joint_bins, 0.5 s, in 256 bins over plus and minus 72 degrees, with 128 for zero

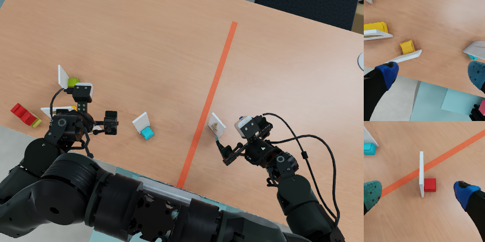R joints 15 51 -50 87 37 25 -5, 275 -94 141, 43 70 -57, 84 -55 -5, 87. L joints 36 -42 -16 122 -45 27 64, 183 273 161, 36 8 -93, 27 -96 2, 86. Camera 21 -35 1050, 25 8 -96, 31 -95 0

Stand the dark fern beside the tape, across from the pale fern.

128 128 128 128 128 128 128 242 130 145 118 118 132 128 122 254
